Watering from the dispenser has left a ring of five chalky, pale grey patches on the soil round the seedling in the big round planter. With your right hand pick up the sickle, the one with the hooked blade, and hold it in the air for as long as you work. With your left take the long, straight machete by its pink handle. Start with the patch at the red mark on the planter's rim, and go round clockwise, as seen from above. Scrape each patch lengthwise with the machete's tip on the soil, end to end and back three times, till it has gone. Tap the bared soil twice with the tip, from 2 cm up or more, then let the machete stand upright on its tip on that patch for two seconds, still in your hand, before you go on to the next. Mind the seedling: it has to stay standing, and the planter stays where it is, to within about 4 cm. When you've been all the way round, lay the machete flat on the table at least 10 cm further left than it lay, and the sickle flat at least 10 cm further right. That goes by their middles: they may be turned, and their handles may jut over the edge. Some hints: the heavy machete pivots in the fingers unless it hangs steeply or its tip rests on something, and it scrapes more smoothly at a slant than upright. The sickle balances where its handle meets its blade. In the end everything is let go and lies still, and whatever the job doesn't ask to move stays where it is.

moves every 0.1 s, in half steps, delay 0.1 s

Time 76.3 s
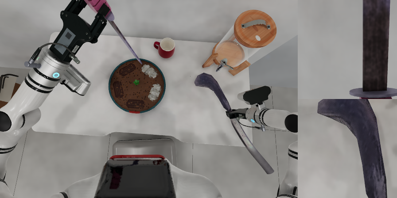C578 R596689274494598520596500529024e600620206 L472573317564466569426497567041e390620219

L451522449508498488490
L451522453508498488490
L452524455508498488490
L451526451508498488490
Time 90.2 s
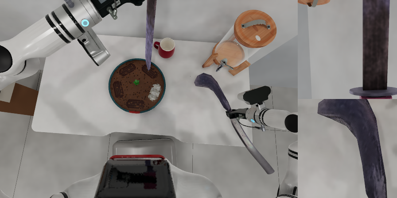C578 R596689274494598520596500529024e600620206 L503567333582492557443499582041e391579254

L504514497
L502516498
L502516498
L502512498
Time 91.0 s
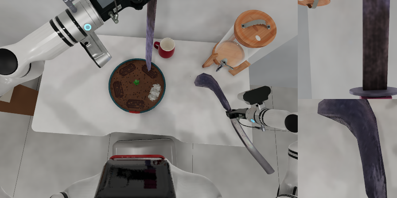C578 R596689274494598520596500529024e600620206 L503570332582491557443499582041e392583254

L503510495
L503508495
L504508497
L502508500
L502506500
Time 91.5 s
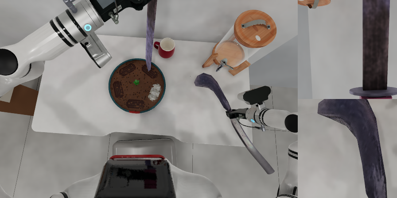C578 R596689274494598520596500529024e600620206 L503570332582491557443498582041e392583254

L502506500
L500506500
L500506500
L500506500
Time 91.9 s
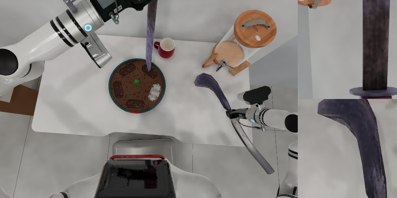C578 R596689274494598520596500529024e600620206 L503570332582491557443498582041e392583254

L500506500
L500506500
L500506500
L500506500
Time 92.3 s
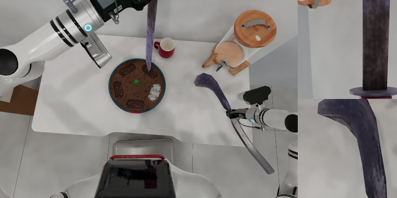C578 R596689274494598520596500529024e600620206 L503570332582491557443498582041e392583254

L500506500
L500506500
L500506500
L500506500
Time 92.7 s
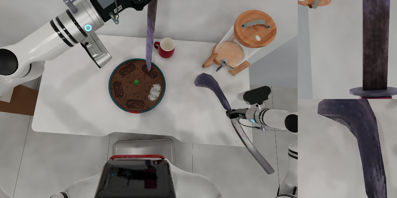C578 R596689274494598520596500529024e600620206 L503570332582491557443498582041e392583254

L500506500
L500506500
L500506500
L500506500
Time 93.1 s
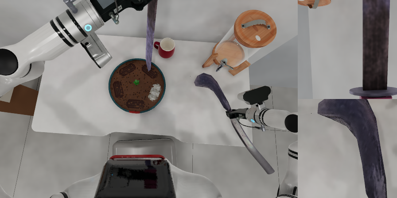C578 R596689274494598520596500529024e600620206 L503570332582491557443498582041e392583254

L500506500
L500506500
L500506500
L500506500
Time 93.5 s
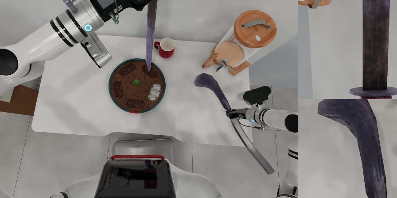C578 R596689274494598520596500529024e600620206 L503570332582491557443498582041e391583254

L493492485502500498490
L488476472503500495490
L490472451504500491490
L493466438506498489490
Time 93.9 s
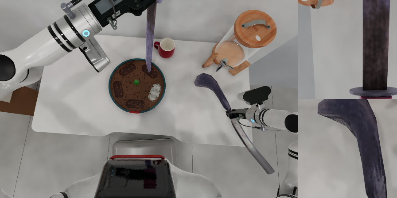C578 R596689274494598520596500529024e600620206 L502568326582488556444499583041e389585251

L496472440508498488490
L494492442508498488490
L490508443508498488490
L494516442506500489490
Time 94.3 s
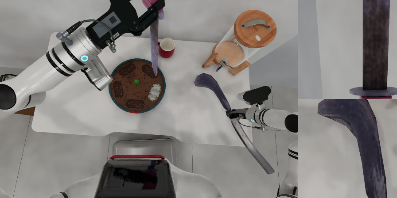C578 R596689274494598520596500529024e600620206 L502567314581481555444498583041e387591246

L471514451507498486490
L451514459509496486490
L448516466505496487490
L446512466505498487490
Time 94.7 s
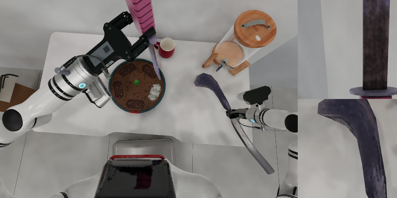C578 R596689274494598520596500529024e600620206 L497572304579472554443498582041e387609233

L441514463507500486490
L438514466505500487490
L438516466505498485490
L437518464505498485490
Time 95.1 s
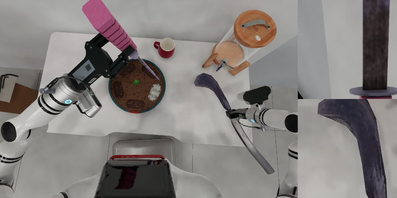C578 R596689274494598520596500529024e600620206 L485575295577462551443497582041e394625211

L440518465505498485490
L440520465505498487490
L439520464505500487490
L440520465505500487490
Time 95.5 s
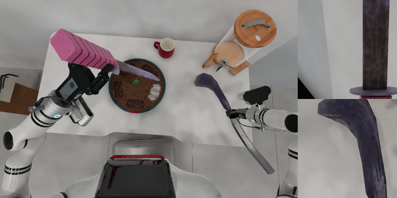C578 R596689274494598520596500529024e600620206 L475579288574454550443497582041e402630197

L442522465507500486490
L443524463507500484490
L444522465507500484490
L446524464507500486490
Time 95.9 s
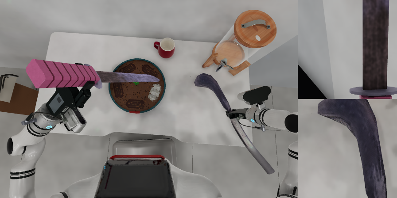C578 R596689274494598520596500529024e600620206 L464585281570446548443498582041e409632189

L443526463507500486490
L445524462507500486490
L446526464509500486490
L445528462509500486490
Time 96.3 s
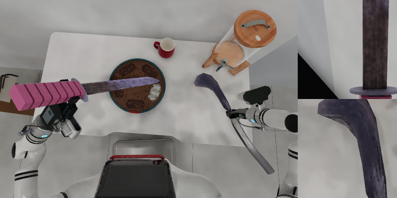C578 R596689274494598520596500529024e600620206 L453592274565438545442499582041e412632187

L448526464509500486490
L459512451507500493490
L469496437
L473492438e517492466
